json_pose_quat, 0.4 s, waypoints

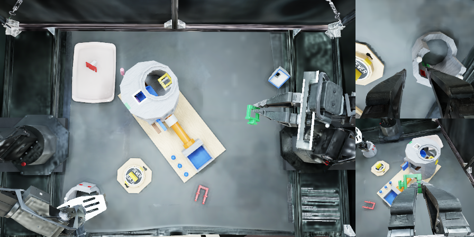R 78 -180 347, 13 86 -49, 99 -17 -3, 4. L -169 267 77, 0 1 -100, -29 96 1, 31. Camera 7 6 846, 10 -2 -99, 0 -100 2
{"right": {"position": [0.078, -0.180, 0.347], "rotation": [0.333, -0.665, -0.552, -0.377], "gripper": 0.004}, "left": {"position": [-0.169, 0.267, 0.077], "rotation": [0.001, 0.147, -0.989, -0.004], "gripper": 0.031}}

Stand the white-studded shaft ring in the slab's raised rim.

{"right": {"rotation": [0.333, -0.664, -0.553, -0.378], "gripper": 0.000}, "left": {"position": [-0.169, 0.267, 0.054], "rotation": [-0.003, 0.152, -0.988, 0.001], "gripper": 0.032}}
